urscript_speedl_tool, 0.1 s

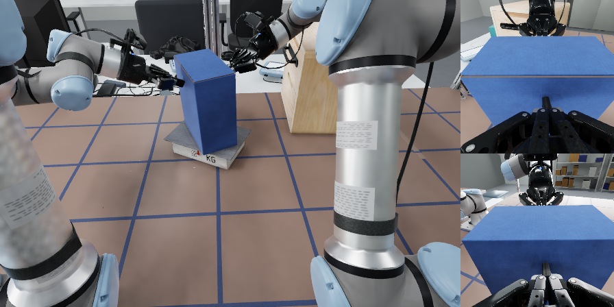R -15 360 806, -81 48 -35, -40 -1 92, 0. L -152 362 745, 80 47 36, 41 0 -91, 0. Camera 644, 0 65 76, 100 1 0

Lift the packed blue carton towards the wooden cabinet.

speedl(in_tool([-0.001, 0.000, -0.004, 0.00, 0.00, 0.00]), a=5) # right
rq_move(255) # right
speedl(in_tool([0.000, -0.001, -0.004, 0.00, 0.00, 0.00]), a=5) # left
rq_move(255) # left
